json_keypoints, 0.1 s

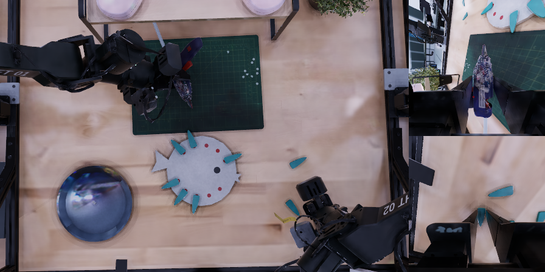R -245 -249 12, -1 0 -100, 91 40 0, 14. L 48 47 75, -4 -75 -66, -27 64 -72, 33. Camera -115 -5 844, 6 0 -100, -2 -100 0
{"right": {"points": [-244.0, -249.7, 132.3, -260.4, -256.2, 12.4, -228.9, -242.3, 12.3]}, "left": {"points": [53.4, 137.2, 154.0, 41.1, 63.7, 56.3, 55.7, 29.7, 94.4]}}

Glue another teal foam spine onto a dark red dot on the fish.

{"right": {"points": [-243.6, -249.9, 143.4, -257.7, -255.3, 23.4, -231.0, -243.4, 23.3]}, "left": {"points": [53.5, 137.2, 154.0, 45.7, 53.1, 68.1, 51.2, 40.3, 82.5]}}
